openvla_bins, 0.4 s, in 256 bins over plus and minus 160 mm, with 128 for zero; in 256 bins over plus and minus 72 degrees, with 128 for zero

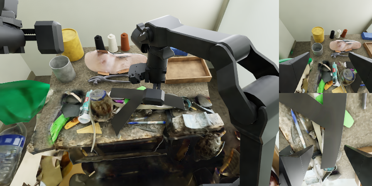R 54 -2 582, 2 60 80, 15 -79 59, 68. L -251 -127 401, 0 -26 97, 100 -1 -1, 86. Camera 540, 0 -59 -81

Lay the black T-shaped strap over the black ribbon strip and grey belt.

129 125 131 128 128 129 207 128 128 128 128 128 128 255
